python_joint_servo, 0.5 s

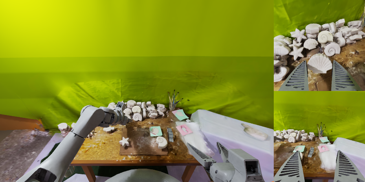R joints -128 3 9 -164 5 -17 6, 330 -264 209, 93 0 -38, 1 -100 3, 119. L joints 33 22 20 -108 -41 70 20, 637 106 68, 67 -21 -71, -33 -94 -4, 82. Base. Camera 34 23 661, 86 0 -51, 0 -100 -1
right.servo_j([-2.241, 0.059, 0.163, -2.855, 0.079, -0.299, 0.113])
right.gripper.move(0.119)
left.servo_j([0.579, 0.377, 0.354, -1.893, -0.719, 1.220, 0.342])
left.gripper.move(0.082)
base.move(0.000, 0.000, 0.000)

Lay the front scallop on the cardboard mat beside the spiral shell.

left.servo_j([0.573, 0.397, 0.367, -1.892, -0.769, 1.207, 0.375])
left.gripper.move(0.078)
base.move(0.000, 0.000, -0.001)
